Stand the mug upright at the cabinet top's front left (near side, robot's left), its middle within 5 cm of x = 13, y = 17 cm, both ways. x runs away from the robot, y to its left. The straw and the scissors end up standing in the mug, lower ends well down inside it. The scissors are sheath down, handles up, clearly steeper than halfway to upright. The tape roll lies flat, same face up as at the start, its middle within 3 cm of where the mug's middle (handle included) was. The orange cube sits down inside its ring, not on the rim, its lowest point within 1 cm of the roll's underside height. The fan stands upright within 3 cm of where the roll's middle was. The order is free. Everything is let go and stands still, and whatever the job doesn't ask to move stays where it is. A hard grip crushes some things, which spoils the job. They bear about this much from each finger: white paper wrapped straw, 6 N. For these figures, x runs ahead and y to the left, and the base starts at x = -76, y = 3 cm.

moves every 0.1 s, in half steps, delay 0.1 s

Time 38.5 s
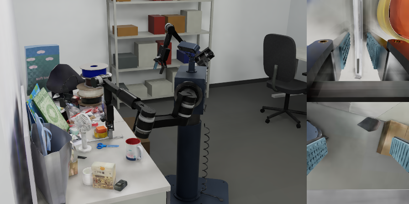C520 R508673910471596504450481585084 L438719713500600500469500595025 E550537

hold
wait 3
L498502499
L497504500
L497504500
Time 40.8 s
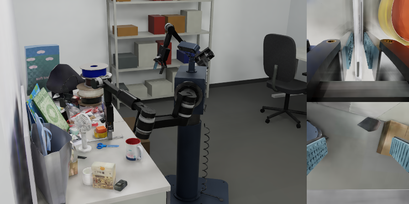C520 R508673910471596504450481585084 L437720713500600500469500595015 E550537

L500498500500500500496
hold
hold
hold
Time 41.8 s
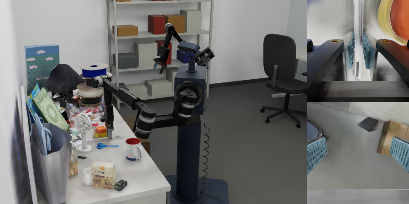C520 R508673910471596504450481585084 L437716712500600500469500595012 E550537

L500474500
L500484500
L500492500
hold
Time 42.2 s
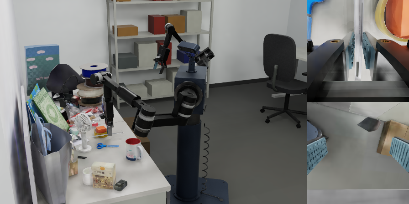C520 R508673910471596504450481585084 L437713712500600500468500595012 E550538

hold
hold
L505486494500496500500
L512472486500492500500
L524440471500476500500
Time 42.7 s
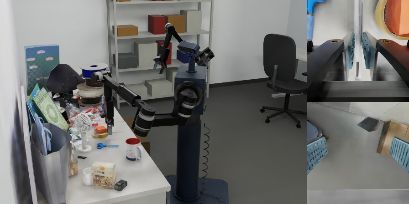C520 R508673910471596504450481585084 L438710712500600500466500594012 E550538

L534414456500460500500
L539396447501450498500
L542388444504442495500
L545386443516438484500
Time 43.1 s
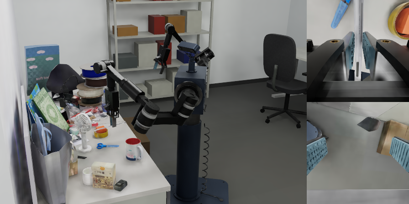C520 R508673910471596504450481585084 L446689701502600501434500575012 E550538

L546386445529438475500
L546392448544440472500
L545402449557442472500
L542430446565444476500
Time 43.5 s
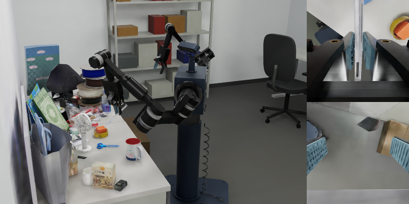C520 R508673910471596504451481585084 L456667691514593535407500538012 E550538

L543452445568448481500
L546476442571462486500
L546490442572476492500
L546496439570486491500
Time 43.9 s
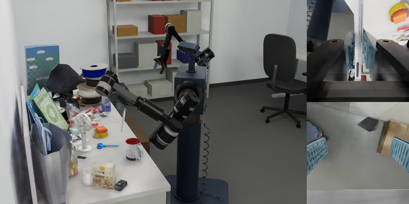C520 R508673910471596504451481585084 L466660679508561579400500510012 E550537

L547496440572494492500
L540498450560498493500
L530500458548498493500
L518514476528498495500
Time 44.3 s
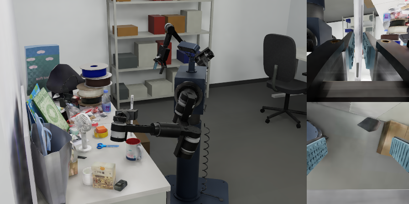C520 R508673910471596504450481585084 L475659669507521598400499508012 E550537

L509526489514500496500
L504544498507500498500
L502560504
L502570507
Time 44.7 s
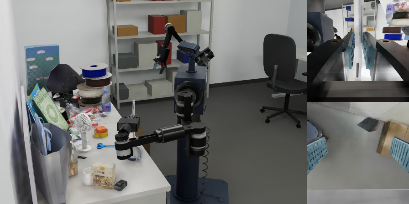C520 R508673910471596504450481585084 L476668668508514599400500508012 E550537

L502572507
L500568506
L500562506
L502544504
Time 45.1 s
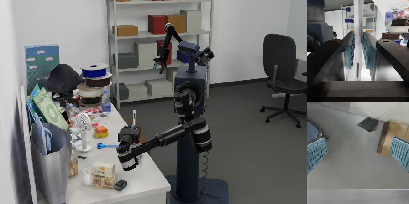C520 R508673910471596504450481585084 L477683669507514599400500507012 E550537

L502526504
L500512503498500499522
L500504500498500499522
L500500500500500500517
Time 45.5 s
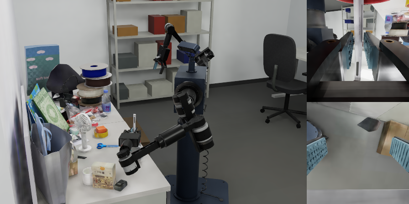C520 R508673910471596504450481585084 L477685669507514599400500507029 E550537

L500500500500500500505
hold
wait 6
L499498489
L498496480
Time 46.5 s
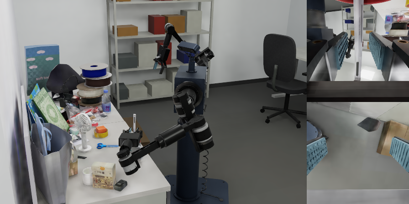C520 R508673910471596504450481585084 L476685668507515599400500507032 E550537

L489498475493500502500
L479498472487500503500
L458500475468500504500
L437502481451500506500
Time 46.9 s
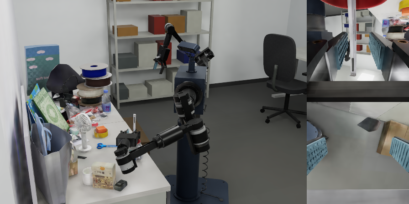C520 R508673910471596504450481585084 L470686662507532595400501507032 E550537

L424500488440492507500
L418500491432484506500
L422500497433468502500
L428498505434452497500
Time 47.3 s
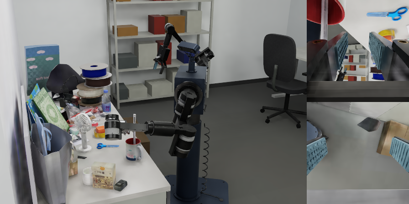C520 R508673910471596504450481585084 L456687661496568573400503493032 E550537

L437498510438444493500
L444498513443440487500
L451498521447440479500
L456498528448440472500
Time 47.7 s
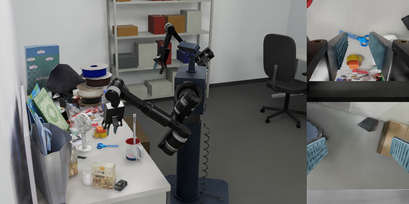C520 R508673910471596504450481585084 L443687663482593532416502446032 E550537

L458500540456438468540
L459500549463436466540
L461514562479432475536
L465528573490428484517
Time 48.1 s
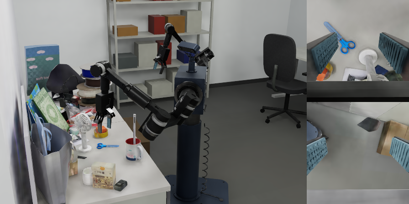C520 R508673910471596504450481585084 L434688674497600502453500412071 E550537

L472552571496434492506
L478568573498440499500
L488554552500460500500
L493536533500478500500
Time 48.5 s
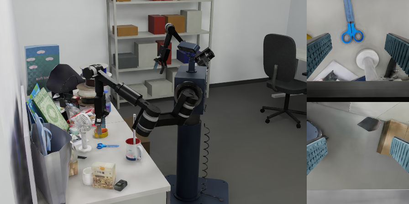C520 R508673910471596504451481585084 L429699687499600500495500400075 E550537

L497518513500488500500
L499506504
hold
hold
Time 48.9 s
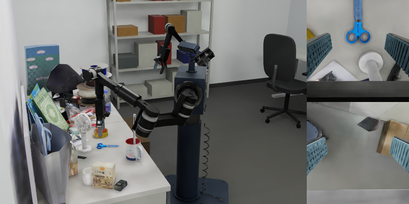C520 R508673910471596504451481585084 L429702689500600500502500400075 E550537

hold
L490510499500498497500
L476520501
L480544502500498500500
L489564501
L496568499
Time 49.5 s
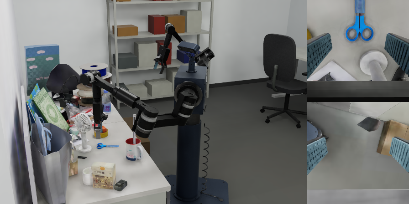C520 R508673910471596504451481585084 L426710690500600500502500400075 E550537

L500566500
L501550498
L501532498
L500516500500498500460
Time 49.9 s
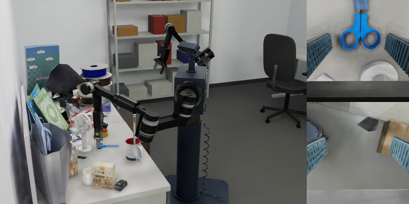C520 R508673910471596504451481585084 L426720689501600500502500400075 E550537

L500504500500498500460
L500500500500500500460
L500500500500500500460
L500500500500500500460
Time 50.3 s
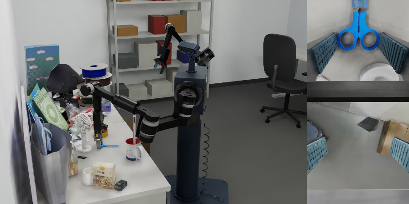C520 R508673910471596504451481585084 L426721689500600499503499400060 E550537

L500500500500500500460
L500488500
L500474500
L500468500
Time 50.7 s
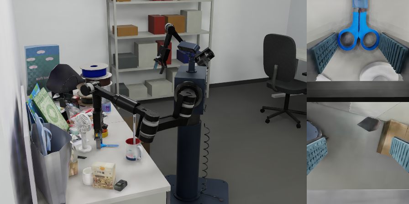C520 R508673910471596504451481585084 L425719689500600500503500400060 E550537

L500468500
L499482502
L499494502
hold
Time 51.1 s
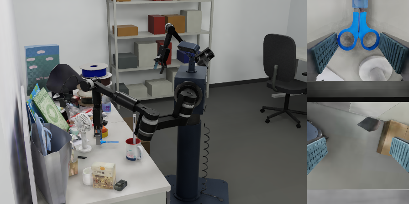C520 R508673910471596504451481585084 L425715689500600500504500400060 E550537

hold
L505486491500506500490
L511472483500510500490
L523440467500530500490
L534414453500548500490
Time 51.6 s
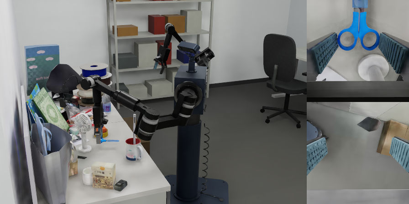C520 R508673910471596504451481585084 L428708686500600500490500400060 E550537

L545396446500560503490
L548388446502570507490
L549386450512572520490
L553386455523572529490
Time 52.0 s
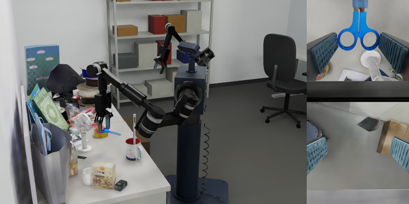C520 R508673910471596504451481585084 L437685675494600504441500419060 E550537

L553406461536568535490
L551424467546564536490
L553448471554562529490
L556468476556562523490
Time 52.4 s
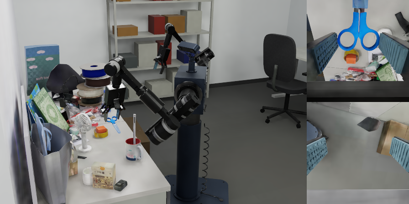C520 R508673910471596504450481585084 L449669668482590541409500460060 E550537

L562484479562560516490
L566494480565558510490
L572496482568542503490
L575496485571530497490
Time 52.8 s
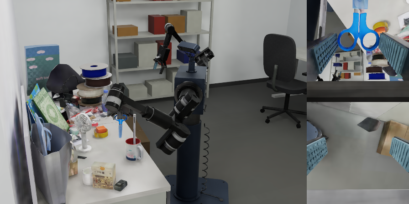C520 R508673910471596504450481585084 L464666664500558581400499501060 E550537

L564498489559514495490
L553500492548502493490
L534514497528500498490
L516526500513498497490
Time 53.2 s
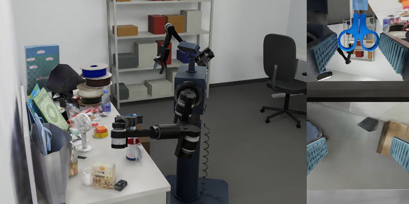C520 R508673910471596504450481585084 L475667662507527596400500507060 E550537

L505546504
L500562506
L502568507
L502570507
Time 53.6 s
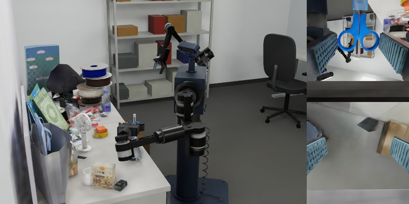C520 R508673910471596504450481585084 L476678664507525597400500508060 E550537

L500568506
L500562506
L502544504
L502526501
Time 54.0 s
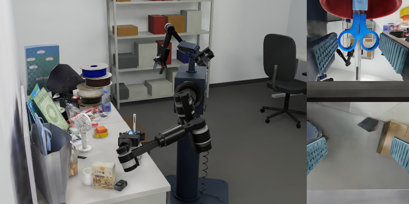C520 R508673910471596504450481585084 L476691665507525597400500507060 E550537

L502512501500500500514
L500502500500500500513
L500500500500500500512
L500500500500500500507
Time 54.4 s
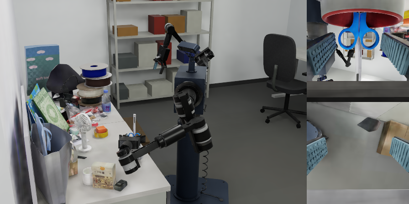C520 R508673910471596504450481585084 L476692665507525597400500507070 E550537

hold
hold
hold
hold
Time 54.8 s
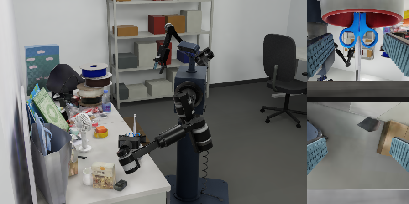C520 R508673910471596504450481585084 L476692665507525597400500507071 E550537

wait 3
L499494492
L498488480
L498464477493500499500
L498442477486500501500
L486416488466502506500
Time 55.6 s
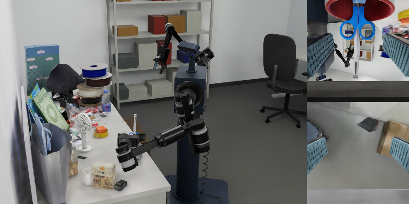C520 R508673910471596504450481585084 L476685661507530595400501507071 E550537

L476398501451502506500
L443396512438502511500
L416404516430502512500
L394432523430496509500
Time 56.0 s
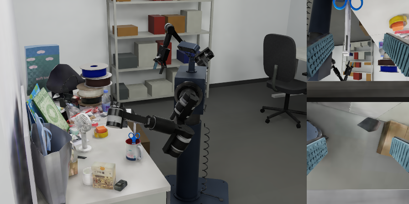C520 R508673910471596504450481585084 L465666662505567574400501506071 E550537

L383460527430488506500
L377484528442468498500
L376494529453450497500
L376500529473436498500
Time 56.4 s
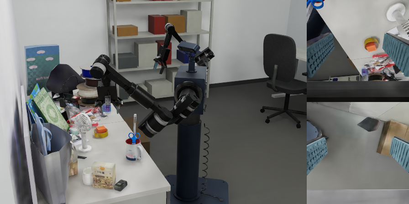C520 R508673910471596504451481585084 L439661667494592538402501482071 E550537

L378498531488426498500
L389500524496430499500
L397500526497438500500
L428500518500458500500
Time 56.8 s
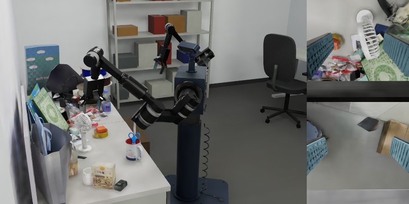C520 R508673910471596504451481585084 L415661673478594526425501434071 E550537

L459500512500476500500
L482500506500488500500
L496500502
hold
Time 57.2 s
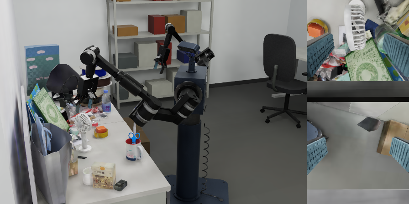C520 R508673910471596504451481585084 L409661674475594523433501426071 E550537

hold
L505510504500494500491
L509520508499488502491
L502536510499492502492
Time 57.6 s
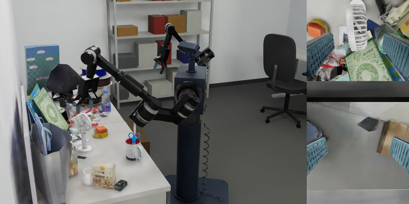C520 R508673910471596504451481585084 L410663676474594522435500424062 E550537

L494548510500496500500
L488554511
L485554511
L491538508
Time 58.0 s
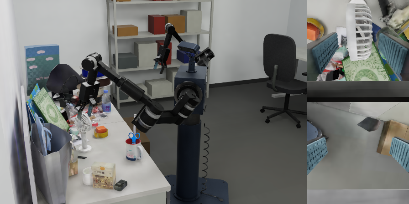C520 R508673910471596504451481585084 L408673678474594521437500422060 E550537

L493524505
L496510502500500500460
L500502500500500500460
L500500500500500500460
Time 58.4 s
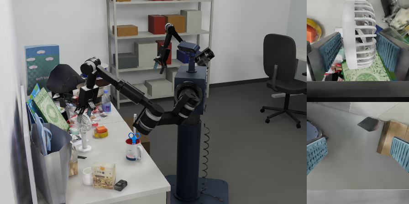C520 R508673910471596504451481585084 L407676678473594521437499422037 E550537

L500500500500500500463
L500500500500500500463
L500500500500500500463
L500488500
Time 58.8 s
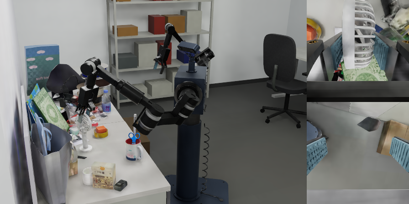C520 R508673910471596504451481585084 L407676678473594521437499422037 E550537

L500476500
L500470500
L499470502
L499482502
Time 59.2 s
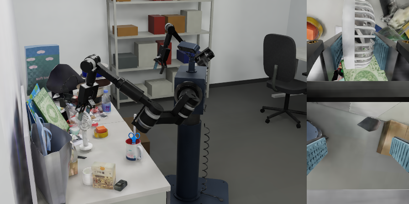C520 R508673910471596504450481585084 L407671678474594521438500422037 E550537

L500496500
hold
hold
L508500494
L517498488
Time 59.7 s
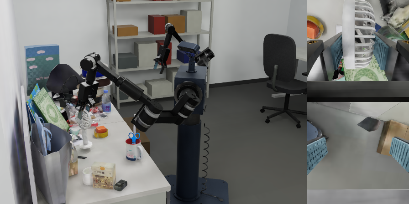C520 R508673910471596504451481585084 L408671678474594521437500422037 E550537

L538498470
L554500457
L566500446
L574500442
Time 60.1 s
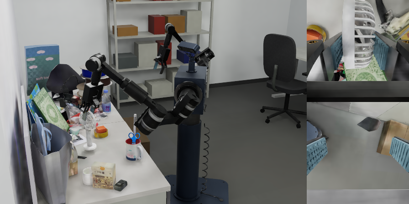C520 R508673910471596504451481585084 L418670670473594521437499422037 E550537

L569502445
L564504449
L545514465
L526526478
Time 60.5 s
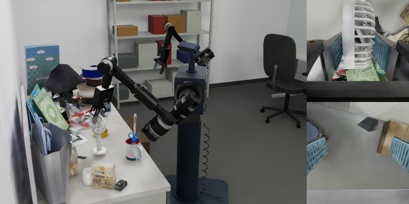C520 R508673910471596504450481585084 L432672660474594521437500422037 E550537

L512524489
L504520495
L500512500500500500525
L500504500500500500525
